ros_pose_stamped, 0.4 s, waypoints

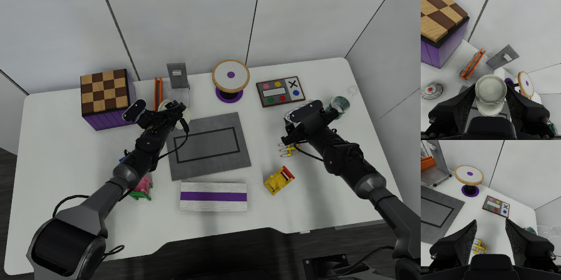R 422 -269 172, 78 8 -62, 32 -90 30, 58. L 501 91 132, 79 -20 -58, 23 -78 58, 58. Camera 109 12 860, 36 -4 -93, -12 -99 0
right_pose: {position: {x: 0.4220, y: -0.2691, z: 0.1718}, orientation: {x: 0.875, y: 0.216, z: 0.429, w: 0.063}}
right_gripper: {position: 0.0582}
left_pose: {position: {x: 0.5014, y: 0.0914, z: 0.1323}, orientation: {x: 0.854, y: 0.241, z: 0.400, w: 0.228}}
left_gripper: {position: 0.0584}

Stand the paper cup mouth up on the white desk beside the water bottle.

right_pose: {position: {x: 0.4467, y: -0.2326, z: 0.1682}, orientation: {x: 0.782, y: 0.382, z: 0.473, w: 0.135}}
right_gripper: {position: 0.0587}
left_pose: {position: {x: 0.5049, y: 0.0384, z: 0.1152}, orientation: {x: 0.834, y: 0.315, z: 0.279, w: 0.357}}
left_gripper: {position: 0.0571}
